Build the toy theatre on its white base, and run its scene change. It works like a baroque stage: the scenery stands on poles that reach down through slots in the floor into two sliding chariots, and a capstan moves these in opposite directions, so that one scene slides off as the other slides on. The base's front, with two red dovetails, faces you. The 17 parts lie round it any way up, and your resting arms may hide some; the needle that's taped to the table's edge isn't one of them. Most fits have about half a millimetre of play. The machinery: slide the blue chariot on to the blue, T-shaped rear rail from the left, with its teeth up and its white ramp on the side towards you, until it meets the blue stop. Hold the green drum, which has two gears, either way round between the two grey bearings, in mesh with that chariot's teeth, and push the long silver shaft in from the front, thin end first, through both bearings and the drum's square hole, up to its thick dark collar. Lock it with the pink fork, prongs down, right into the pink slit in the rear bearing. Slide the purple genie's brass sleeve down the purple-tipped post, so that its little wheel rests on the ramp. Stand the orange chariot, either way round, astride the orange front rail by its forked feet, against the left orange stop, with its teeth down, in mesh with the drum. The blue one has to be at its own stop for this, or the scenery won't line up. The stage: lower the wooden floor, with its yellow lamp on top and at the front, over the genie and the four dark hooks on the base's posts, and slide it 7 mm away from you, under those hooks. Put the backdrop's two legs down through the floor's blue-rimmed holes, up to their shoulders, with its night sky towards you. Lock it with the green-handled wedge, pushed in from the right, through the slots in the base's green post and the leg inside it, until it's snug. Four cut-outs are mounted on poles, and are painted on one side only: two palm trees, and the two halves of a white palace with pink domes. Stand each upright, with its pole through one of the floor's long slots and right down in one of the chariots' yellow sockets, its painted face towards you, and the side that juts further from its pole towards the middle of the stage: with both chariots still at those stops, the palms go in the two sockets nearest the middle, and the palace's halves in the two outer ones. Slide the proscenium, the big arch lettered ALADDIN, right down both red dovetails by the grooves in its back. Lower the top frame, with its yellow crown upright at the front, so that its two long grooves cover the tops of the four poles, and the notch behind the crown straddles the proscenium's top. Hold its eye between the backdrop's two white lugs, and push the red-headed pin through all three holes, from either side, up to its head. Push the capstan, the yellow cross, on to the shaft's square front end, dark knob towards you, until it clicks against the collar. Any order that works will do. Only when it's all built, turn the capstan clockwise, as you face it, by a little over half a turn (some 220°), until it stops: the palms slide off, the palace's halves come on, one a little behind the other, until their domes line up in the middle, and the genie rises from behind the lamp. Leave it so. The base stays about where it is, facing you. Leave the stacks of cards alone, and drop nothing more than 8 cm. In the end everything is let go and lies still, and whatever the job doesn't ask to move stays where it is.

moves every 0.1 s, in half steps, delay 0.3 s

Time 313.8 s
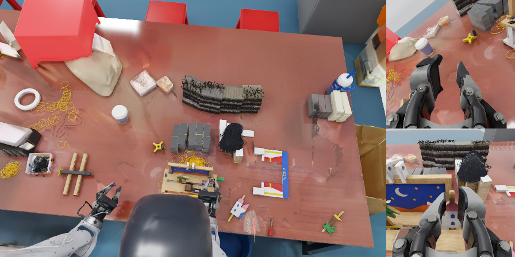C564 R521803339513501599599500487017e551784208 L423807335543509590577548458019e358738248

R499508448490502503540
R508510451485506506540
R520516463475508509540e489480457
R527522476469510512527e484484466
